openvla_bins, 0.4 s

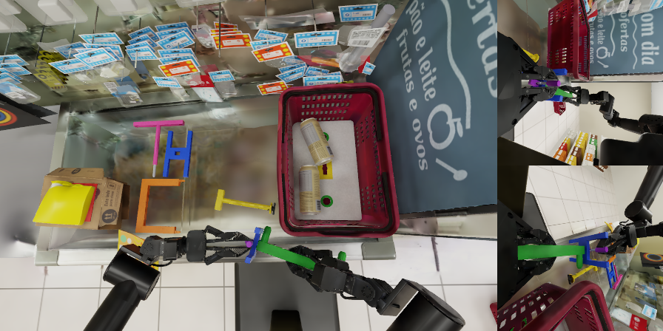R 132 271 743, -58 -2 81, 32 -93 20, 29. L -6 217 698, 100 0 9, 2 97 -22, 15. Camera 882, -13 -23 -96

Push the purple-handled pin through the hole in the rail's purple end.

128 128 128 128 128 128 0 129 131 140 128 128 128 0
